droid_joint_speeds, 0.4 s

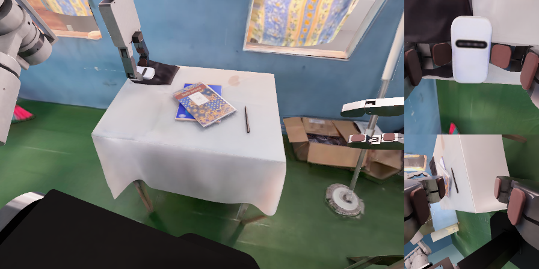R joints 37 87 -110 -70 73 -79 148, 548 -260 99, 22 79 -57, -15 -55 -82, 101. L joints -24 69 11 -37 -106 103 63, 652 484 50, 7 -4 -100, -98 -17 -6, 36. Torso joints 0. Base. Head 19 50. Camera 59 19 503, 61 21 -76, 32 -95 0

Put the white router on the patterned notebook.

[0.00, 0.00, 0.00, 0.00, 0.00, 0.00, 0.00, 0.00, -0.02, 0.04, 0.02, 0.05, -0.03, 0.02, 0.01, 0.76, 0.000, 0.000, 0.000, 0.004, 0.00, 0.00]
